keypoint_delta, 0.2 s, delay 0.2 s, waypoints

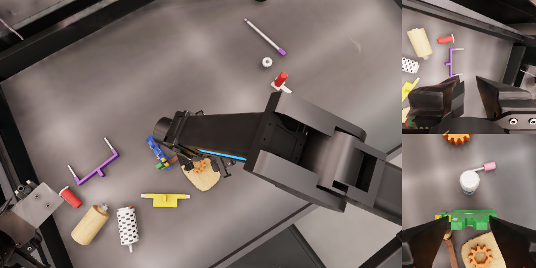R 55 680 109, 38 91 14, 36 -1 -93, 57. L -320 455 -50, -32 89 34, -59 -46 66, 26. Camera 767, -1 98 19, 100 1 0

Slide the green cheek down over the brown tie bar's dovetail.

R500500500520499447479500554 L501500500496497504502502498
